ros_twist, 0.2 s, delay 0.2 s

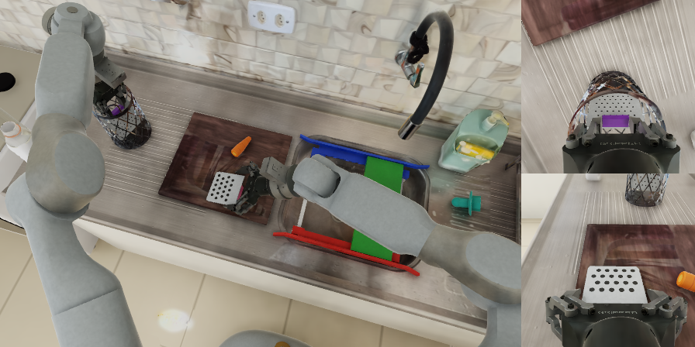R 488 280 145, 1 73 -69, 100 -1 0, 101. L 595 629 233, 4 12 -99, -94 33 0, 40. Camera 173 102 1025, 40 11 -91, 27 -96 0

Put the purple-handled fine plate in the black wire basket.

right_twist: {linear: {x: 0.001, y: 0.001, z: -0.002}, angular: {x: 0.00, y: 0.00, z: 0.00}}
right_gripper: {position: 0.102}
left_twist: {linear: {x: -0.003, y: 0.001, z: -0.009}, angular: {x: -0.01, y: 0.01, z: -0.01}}
left_gripper: {position: 0.000}
